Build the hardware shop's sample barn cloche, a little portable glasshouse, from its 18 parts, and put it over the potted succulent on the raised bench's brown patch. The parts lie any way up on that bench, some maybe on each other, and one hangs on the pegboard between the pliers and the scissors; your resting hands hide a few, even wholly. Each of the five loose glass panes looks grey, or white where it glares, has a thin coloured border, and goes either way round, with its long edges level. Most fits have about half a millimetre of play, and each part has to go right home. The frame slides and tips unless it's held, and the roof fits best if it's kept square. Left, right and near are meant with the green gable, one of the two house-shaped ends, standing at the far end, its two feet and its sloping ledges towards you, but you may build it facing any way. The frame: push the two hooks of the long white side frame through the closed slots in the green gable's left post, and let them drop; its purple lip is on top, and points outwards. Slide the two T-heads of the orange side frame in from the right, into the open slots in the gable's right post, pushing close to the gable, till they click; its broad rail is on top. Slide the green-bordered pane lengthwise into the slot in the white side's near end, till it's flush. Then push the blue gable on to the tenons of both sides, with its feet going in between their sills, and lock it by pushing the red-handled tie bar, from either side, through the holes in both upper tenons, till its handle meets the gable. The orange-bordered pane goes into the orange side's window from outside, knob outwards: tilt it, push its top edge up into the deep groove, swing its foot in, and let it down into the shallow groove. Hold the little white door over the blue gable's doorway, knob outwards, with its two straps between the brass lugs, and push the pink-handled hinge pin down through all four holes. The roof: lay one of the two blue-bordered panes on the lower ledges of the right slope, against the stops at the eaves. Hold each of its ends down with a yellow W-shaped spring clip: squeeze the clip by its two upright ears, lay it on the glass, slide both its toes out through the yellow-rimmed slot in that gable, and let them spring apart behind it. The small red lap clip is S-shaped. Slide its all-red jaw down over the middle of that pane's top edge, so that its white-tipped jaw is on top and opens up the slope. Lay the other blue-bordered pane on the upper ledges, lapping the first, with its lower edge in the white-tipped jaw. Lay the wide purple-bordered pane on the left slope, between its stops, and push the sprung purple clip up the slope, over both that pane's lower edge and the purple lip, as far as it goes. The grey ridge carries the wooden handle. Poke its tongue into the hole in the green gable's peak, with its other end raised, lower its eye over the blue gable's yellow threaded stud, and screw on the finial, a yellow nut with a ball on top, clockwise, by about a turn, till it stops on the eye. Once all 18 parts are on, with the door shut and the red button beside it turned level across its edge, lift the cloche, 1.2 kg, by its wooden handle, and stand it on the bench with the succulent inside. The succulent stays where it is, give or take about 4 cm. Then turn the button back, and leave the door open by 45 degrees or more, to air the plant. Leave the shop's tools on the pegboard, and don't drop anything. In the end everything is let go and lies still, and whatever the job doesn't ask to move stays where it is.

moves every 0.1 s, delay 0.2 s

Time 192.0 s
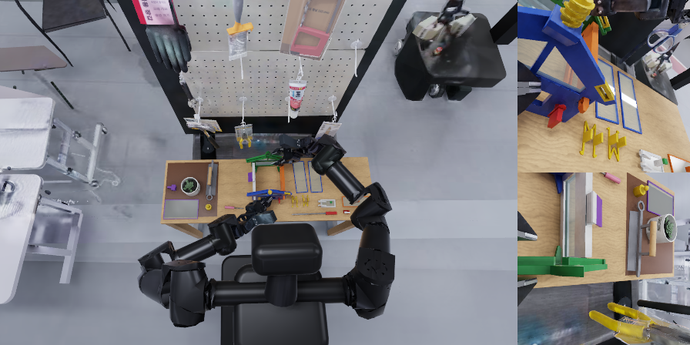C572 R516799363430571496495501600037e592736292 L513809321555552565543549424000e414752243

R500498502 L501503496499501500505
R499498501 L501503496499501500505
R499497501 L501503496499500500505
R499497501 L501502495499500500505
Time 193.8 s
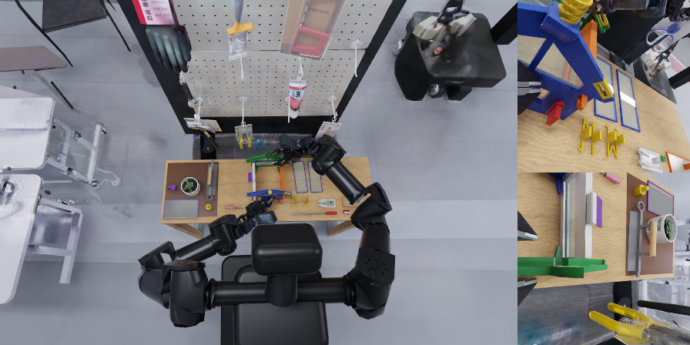C572 R516799363430571496495501600037e592736292 L513810320555553565542549424001e414752243

R499497501
R499497501
R499497502
R499498502
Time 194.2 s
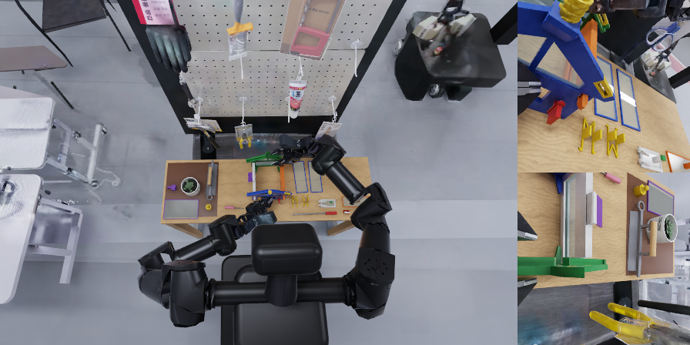C572 R516799363430571496495501600037e592736292 L513810320555553565542549424001e414752243

R499498502
R499497501
R499497501
R499497502
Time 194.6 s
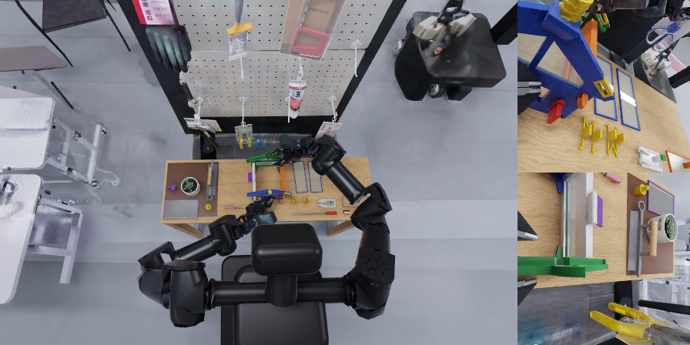C572 R516799364430571496495501600037e592736292 L513810320555553564542549424001e414752243

R499498502
R499498502
R498497501
R499497501
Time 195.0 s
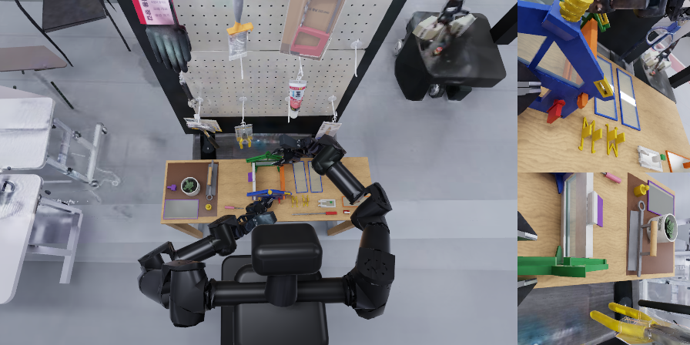C572 R516799364430571496495501600037e592736292 L513810320555553564542549424001e414752243

R499497502
R499498502
R499497502
R499497501
